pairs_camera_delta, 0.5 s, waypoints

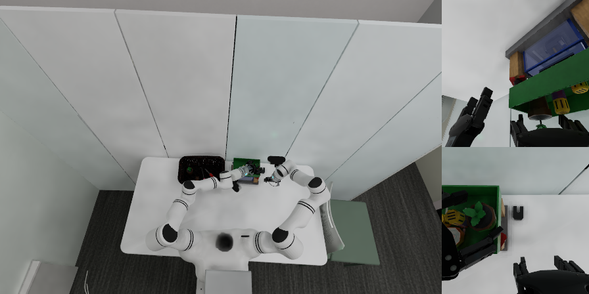R 315 214 1444, -1 31 95, 100 4 -1, 51. L 219 118 1440, 59 -14 79, -65 -66 37, 61. Camera 1462, 1 -50 -86

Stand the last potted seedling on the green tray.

R: position x=+0 y=+0 z=+0 grip=+1 | L: position x=-35 y=-7 z=-38 rotation rx=-2.6 ry=-2.8 rz=-3.4 grip=+1
